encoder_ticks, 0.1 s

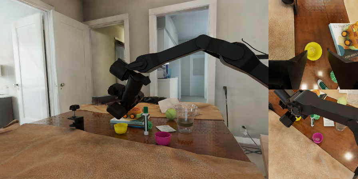R joints 12 140 124 -40 18 -2, 599 76 86, 58 -19 -80, 7 -96 28, 45. Camera 189 541 239, 59 -80 -8, -80 -59 -3
2188,3643,3458,1588,2251,2022,45

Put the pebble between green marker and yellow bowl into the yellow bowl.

2192,3618,3441,1578,2253,2027,68
